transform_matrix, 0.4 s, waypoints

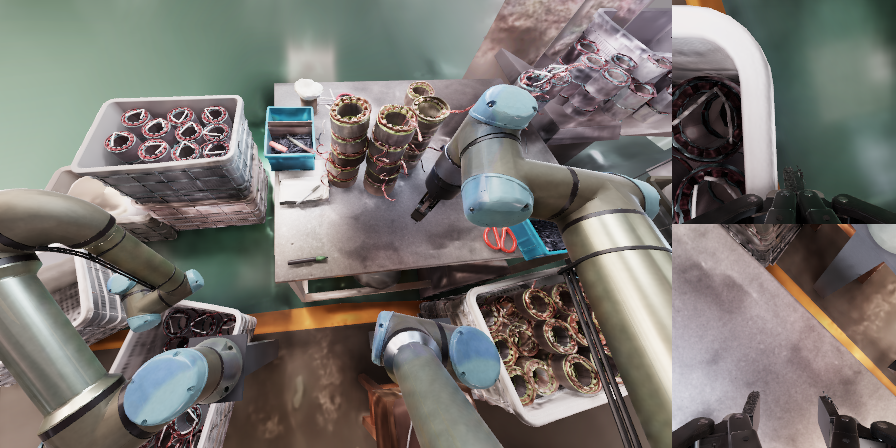R 341 -266 984, 0 -1 -100, -71 70 -1, 48. L 252 626 441, 1 0 -100, 97 -24 0, 0. Camera 73 7 1496, 42 -8 -90, -7 -100 5
right matrix: -0.702 -0.712 0.005 0.341 -0.712 0.702 -0.006 -0.266 0.001 -0.008 -1.000 0.984; gripper: 0.048
left matrix: 0.240 0.971 0.005 0.252 0.971 -0.240 0.005 0.626 0.006 0.004 -1.000 0.441; gripper: 0.000

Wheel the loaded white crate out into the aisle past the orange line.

right matrix: -0.702 -0.712 0.004 0.341 -0.712 0.702 -0.007 -0.266 0.002 -0.008 -1.000 0.983; gripper: 0.049
left matrix: 0.231 0.973 -0.003 0.241 0.973 -0.231 0.006 0.628 0.005 -0.004 -1.000 0.439
